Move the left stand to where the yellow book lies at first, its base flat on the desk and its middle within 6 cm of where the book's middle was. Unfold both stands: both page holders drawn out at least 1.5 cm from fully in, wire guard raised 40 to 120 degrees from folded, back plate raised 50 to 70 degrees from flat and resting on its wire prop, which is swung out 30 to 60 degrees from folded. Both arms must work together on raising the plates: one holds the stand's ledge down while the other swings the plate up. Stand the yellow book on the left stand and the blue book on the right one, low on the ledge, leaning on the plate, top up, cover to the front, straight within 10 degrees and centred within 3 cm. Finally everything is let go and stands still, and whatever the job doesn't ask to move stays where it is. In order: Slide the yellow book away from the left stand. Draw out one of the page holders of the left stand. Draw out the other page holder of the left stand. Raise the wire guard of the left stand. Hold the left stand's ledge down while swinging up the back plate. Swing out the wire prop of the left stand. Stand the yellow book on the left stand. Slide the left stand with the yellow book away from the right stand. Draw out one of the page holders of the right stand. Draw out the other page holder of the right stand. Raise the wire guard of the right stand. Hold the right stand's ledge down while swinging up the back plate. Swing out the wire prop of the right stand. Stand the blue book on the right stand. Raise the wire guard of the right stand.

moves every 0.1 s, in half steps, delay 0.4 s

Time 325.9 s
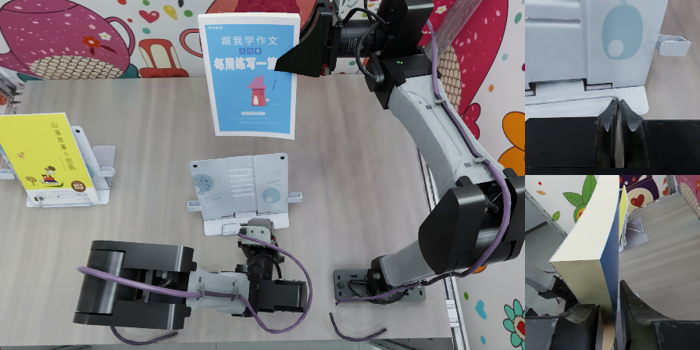C570 R503612338400500501501544590014 L504692288513523596597479491003

L490490503507498505498
L492490503507498505498
L493490503507500505498
L495490503507500505498
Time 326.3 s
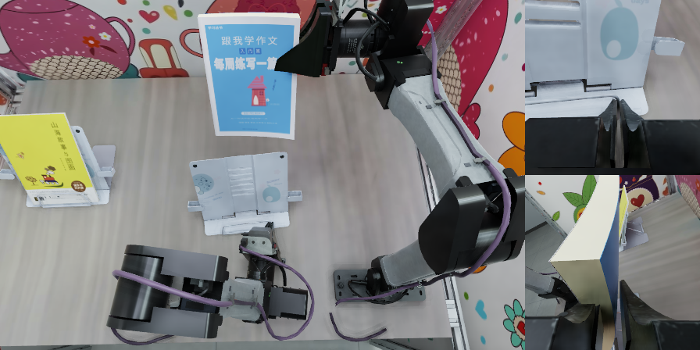C570 R503612338400500501501544590014 L504692288512516598598480491003

L495492503507500505498
L496492501507500505498
L498492502505500505498
L498492502505500505498
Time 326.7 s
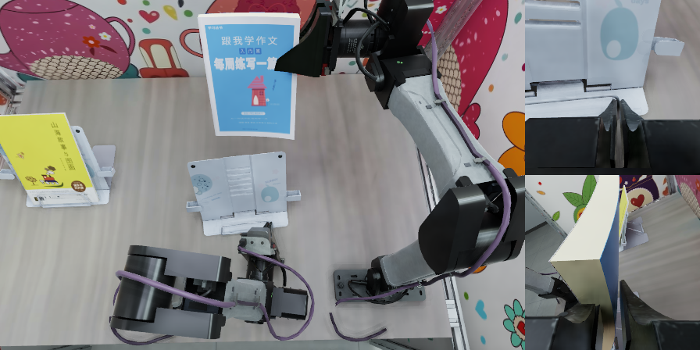C570 R503612338400500501501544590014 L503692288511515598598480492003

L498492502
L500494502
hold
hold
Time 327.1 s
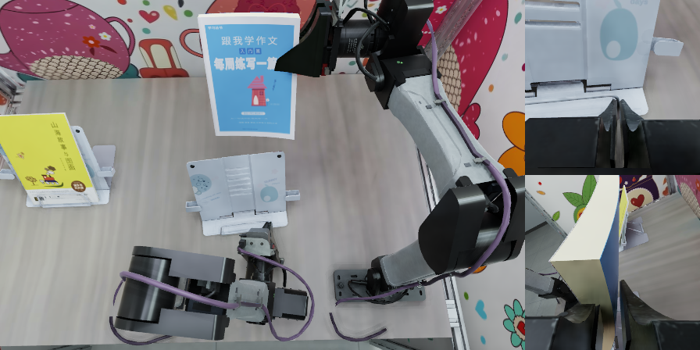C570 R503612338400500501501544590014 L503692288511514598598481492003

hold
hold
hold
L500502500499502504518
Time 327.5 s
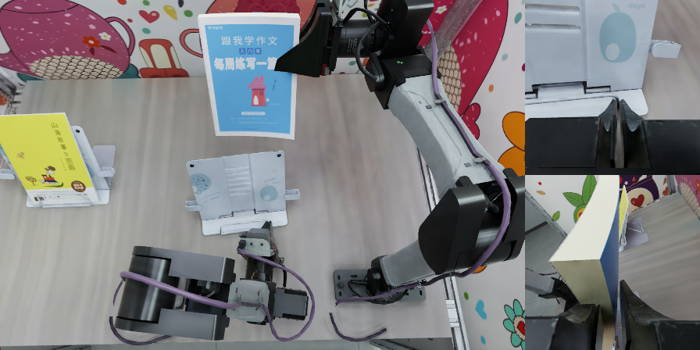C570 R503612338400500501501544590014 L503691288511513599598481491003

L500502500499502504518
L500504500498500498514
L502508498493500489500
L502508498492498487500
L500508498493498489500
L503504490491498489500
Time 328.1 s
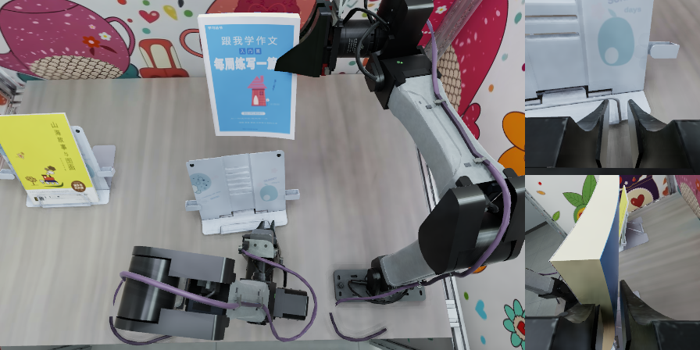C570 R503612338400500501501544590014 L503690288511510599599488490020

L502502484489500490500
L501500480486500496500
L495504479486500500500
L492504485488498502500
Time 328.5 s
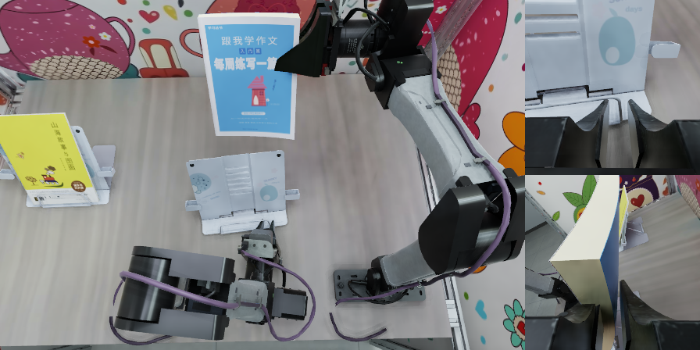C570 R503612338400500501501544590014 L502690288511510599598485490020

L490498482479498503500
L491492477471498502500
L495490479473498502500
L494498485483498508500
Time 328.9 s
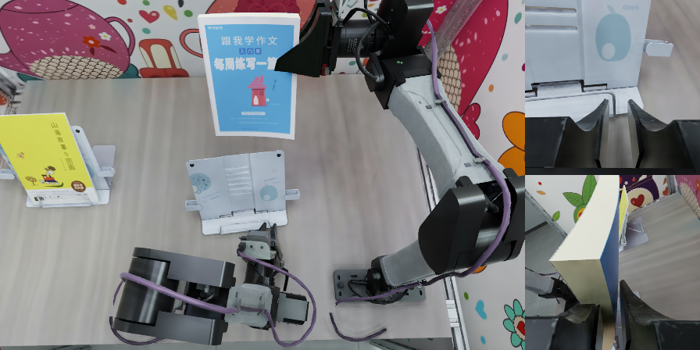C570 R503612338400500501501544590014 L503689286513513598597480490020

L491508491490498513500
L493508493492500513500
L495508493494500511500
L497506493495500509500
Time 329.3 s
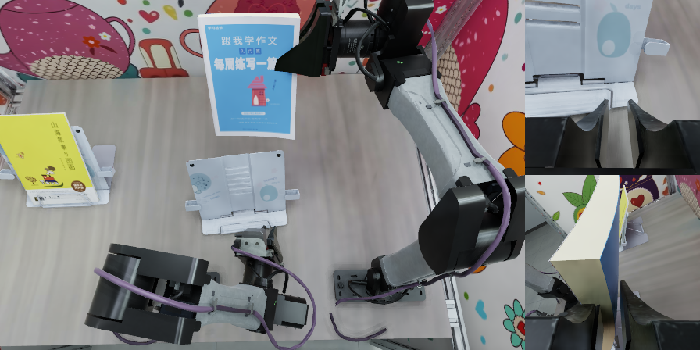C570 R503612338400500501501544590014 L503687284513522597596475493020

L499504494495500507500
L499504496
L496504499
L498504500
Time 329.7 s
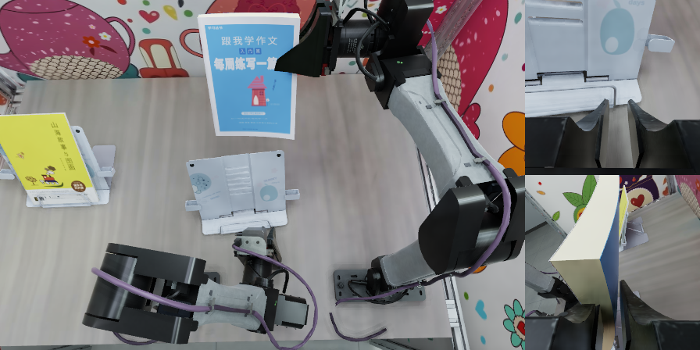C570 R503612338400500501501544590014 L502688283512524596597478493020

hold
hold
hold
hold
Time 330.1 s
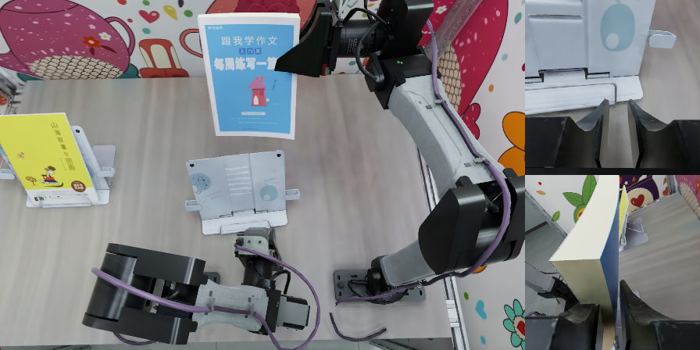C570 R503612338400500501501544590014 L502688283512526596598479494020

hold
L492494499489498509500
L484490496475496517500
L465476493454494524500
L450464493439492530500
L426460496427496530500
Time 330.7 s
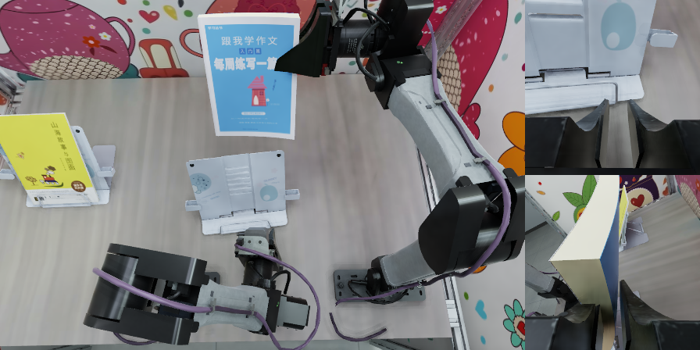C570 R503612338400500501501544590014 L502689283511527596598481494020

L410464493423500533500
L398472496425506528500
L402474496428510520500
L408480497439514514500
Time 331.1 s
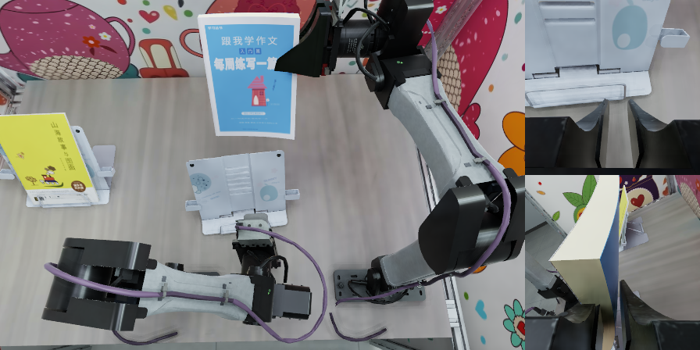C570 R503612338400500501501544590014 L497683283503551586599488504020

L421480499447518507500
L435482503455524502500
L442480510464526499500
L452480513470534496500
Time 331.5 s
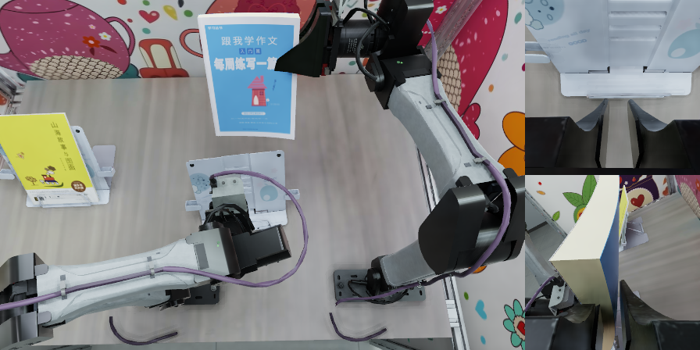C570 R503612338400500501501544590014 L479677287491576564599499514020

L457478518477538495500
L460478523481544491500
L462478529483548490500
L463480531486552488500
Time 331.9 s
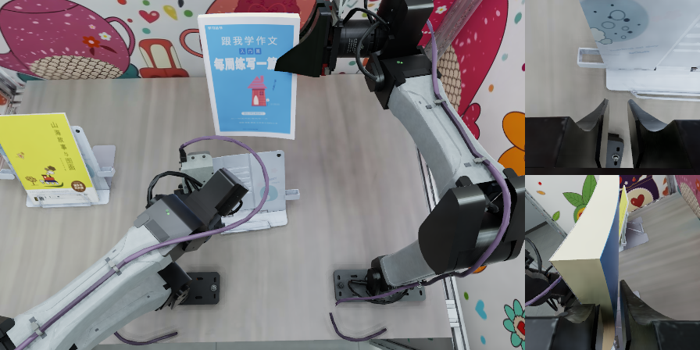C570 R503612338400500501501544590014 L465676289487589544599507514020

L465480535490558486500
L467482536494562483500
L466482540499562482500
L464480543505564478500
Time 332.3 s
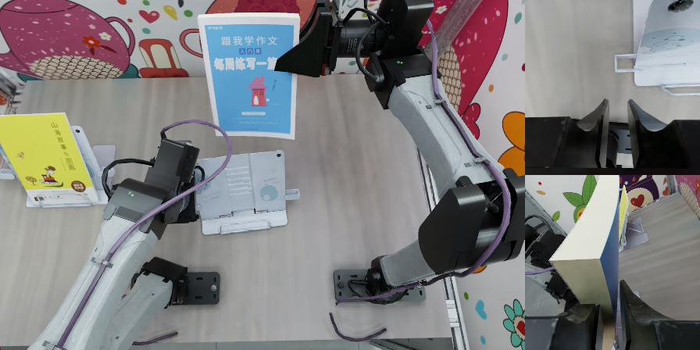C570 R503612338400500501501544590014 L454673291493594533600507502020

L463482545509564477500
L470484542514558476500
L480486540517552478500
L496486530519538482500
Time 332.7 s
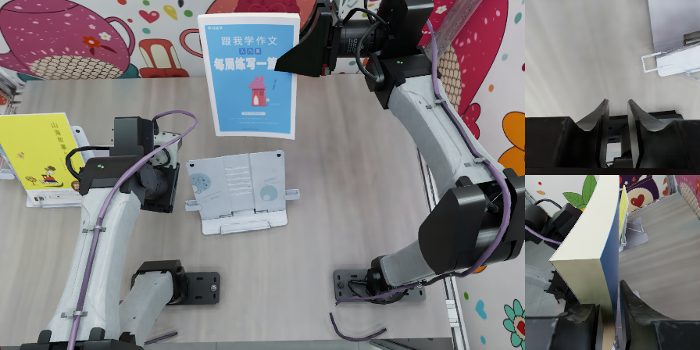C570 R503612338400500501501544590014 L445672294504597523598500479020

L507488523516526488500
L511488520514516490500
L509488520513508492500
L507488519513504492500
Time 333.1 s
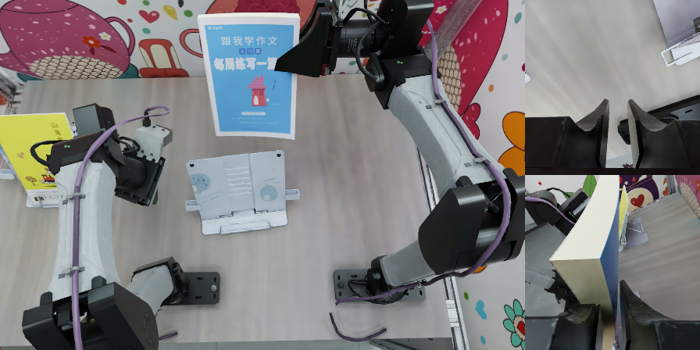C570 R503612338400500501501544590014 L439672298518596520591492459020

L507488519511502493500
L506488517511500495500
L502492514508500497500
L501496508506500499500
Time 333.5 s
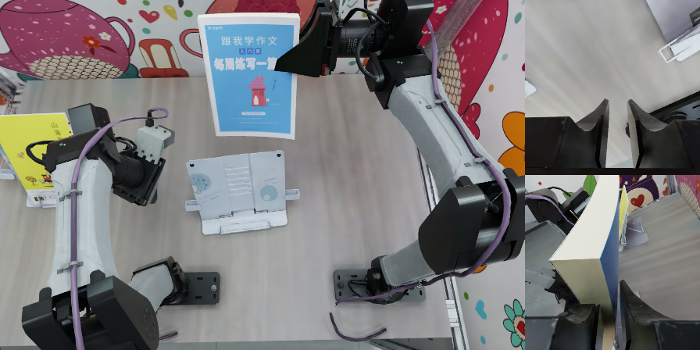C570 R503612338400500501501544590014 L439672298521596520588491453020

L497496508
L497498506
L497498506
L497498506
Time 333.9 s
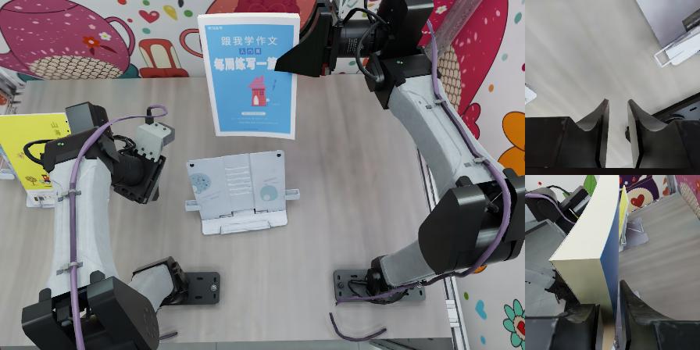C570 R503612338400500501501544590014 L440671299524595523587490452020

L497498504
hold
hold
hold
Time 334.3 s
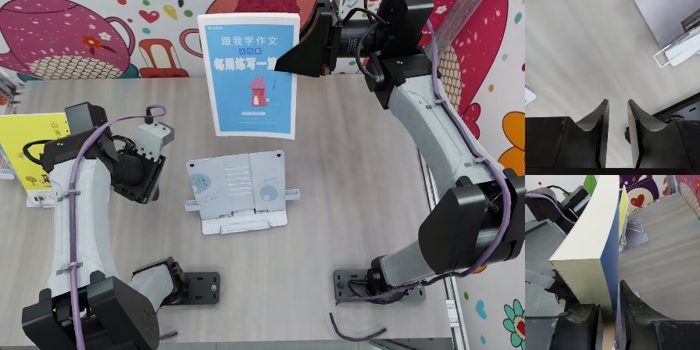C570 R503612338400500501501544590014 L440671300524594523587490452020

hold
hold
R483504475502496500490
R467508451506492501490
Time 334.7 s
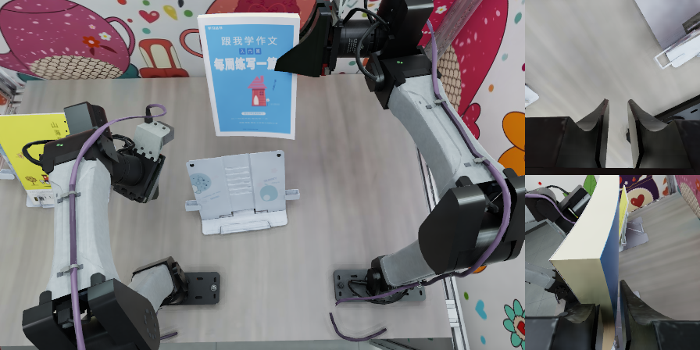C570 R503612338400500501501544590014 L440670300524594524587491452020

R460510438508490501490
R460512424516488502490
R468512423524490503490
R479518432526494504490
R484530439528494504490
R486538443527496506490
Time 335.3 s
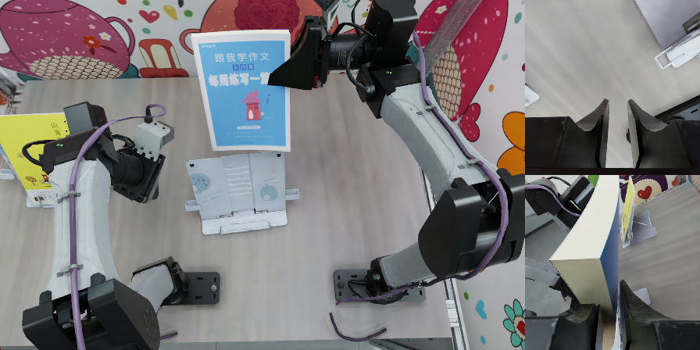C570 R498618332400502496497548588014 L440670300524594524587491452020

R487542446527496506490
R491542448529496506490
R493540452531496508490
R496536457531496508490
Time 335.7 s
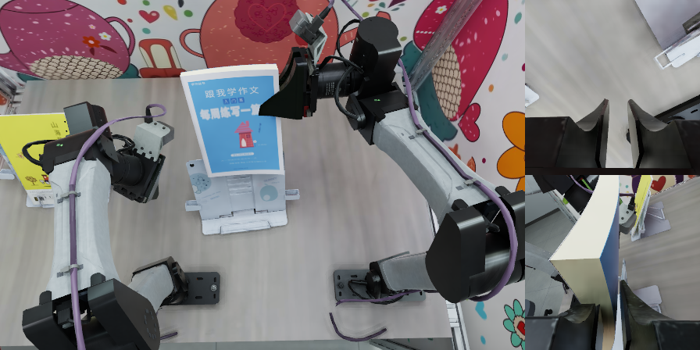C570 R496627321400502491493544590014 L440670300524594524587491452020

R497530461529496508490
R497518467529496508490
R498510473527498508490
R497504477525498508490
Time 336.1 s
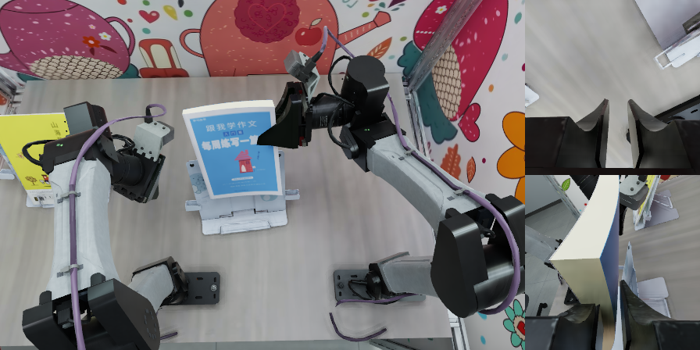C570 R495639313401503489491540591014 L440670300524594524587491452020

R496494483523500507490
R496492485521500507490
R496492485519500507490
R498494486517500506490
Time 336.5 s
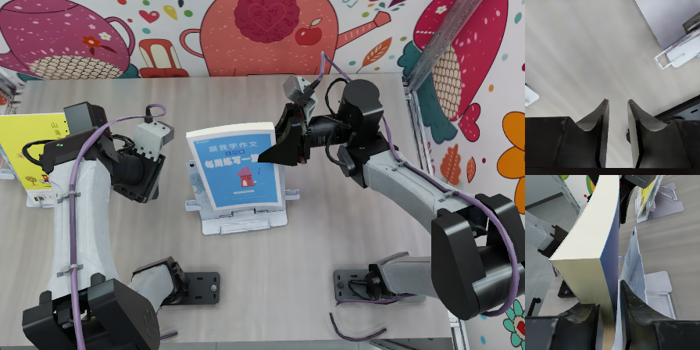C570 R496646309401502487489536593014 L440670300524594524587491452020

R498496486516500504490
R498496488516500504490
R496498485516500504490
R496496487513500506490
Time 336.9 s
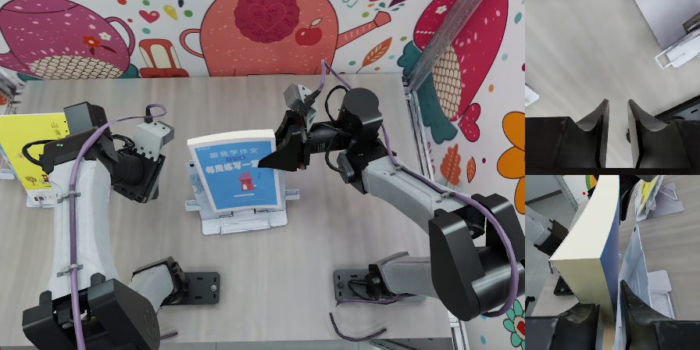C570 R496648308401502487488533594014 L440670300523594524587491452020

R495490489513500506490
R497484493513500506490
R497484495512500504490
R497486493510500503490
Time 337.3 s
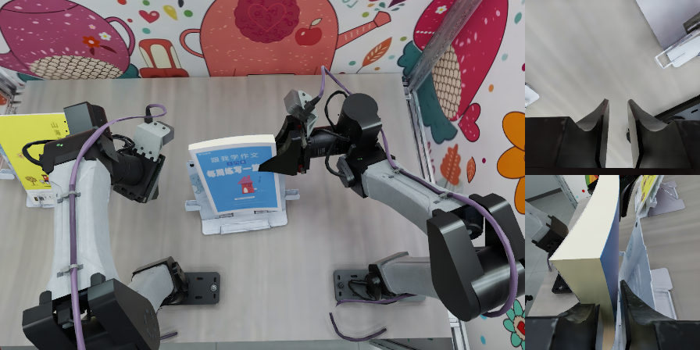C570 R496650307401502487488532594014 L440670300523594524587491452020

R497486493510500503490
R497488495508500503490
R498490498506500503490
R500496500
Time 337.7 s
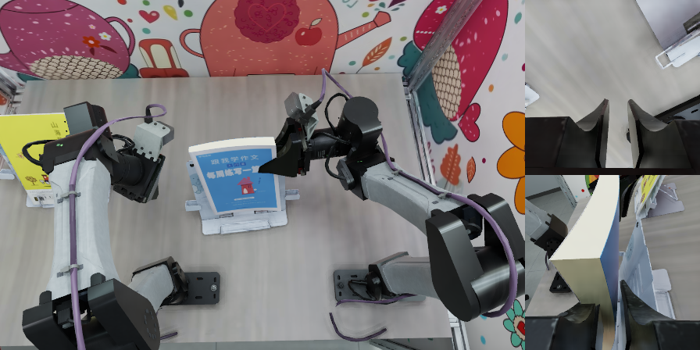C570 R496650306401502487488529595014 L440670300523594524587491452020

hold
hold
hold
hold
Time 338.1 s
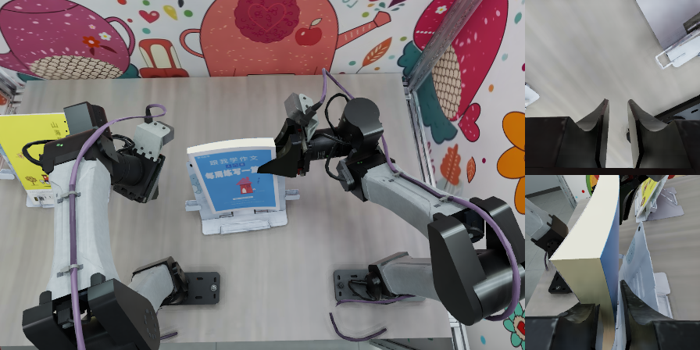C570 R495648306401501487487526596014 L440670300523594524587491452020

R499512496
R497526492
R498538488
R498542488
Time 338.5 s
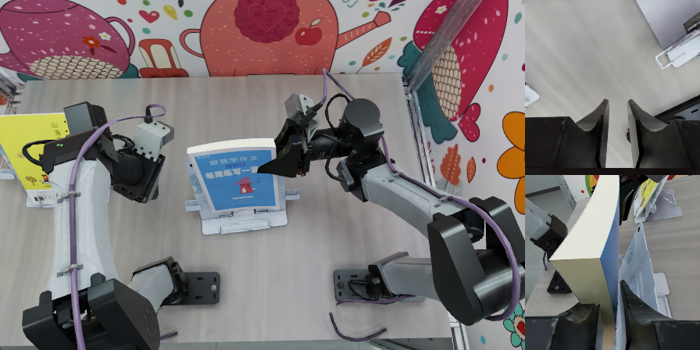C570 R495648306401501487487525596014 L440670300523594524587491452020

R498546488
R497548490
R499538494
R499532496
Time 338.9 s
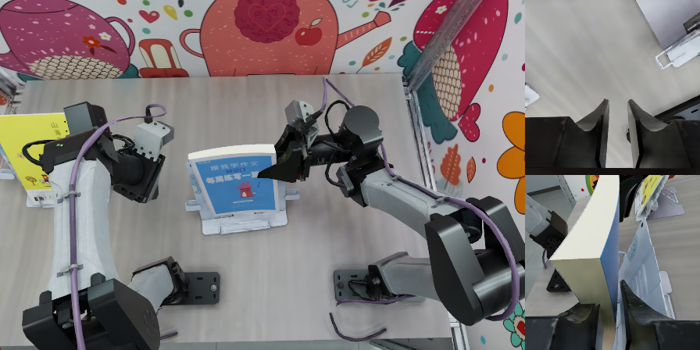C570 R496651303401500487487524596014 L440670300523594524587491452020

R498528498
R499532496
R499532496
R498532498
